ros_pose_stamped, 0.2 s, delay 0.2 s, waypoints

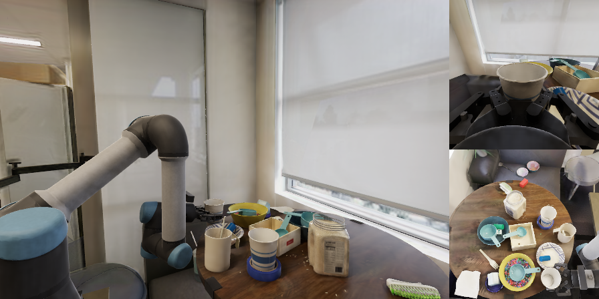R 526 281 63, 98 6 -21, 6 -100 0, 76. Camera 161 -549 409, 44 89 -8, 90 -44 -1
pose: {position: {x: 0.5259, y: 0.2806, z: 0.0628}, orientation: {x: -0.778, y: -0.025, z: -0.627, w: 0.019}}
gripper: {position: 0.0761}

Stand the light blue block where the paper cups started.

pose: {position: {x: 0.5259, y: 0.2806, z: 0.0628}, orientation: {x: -0.777, y: -0.026, z: -0.628, w: 0.020}}
gripper: {position: 0.0850}
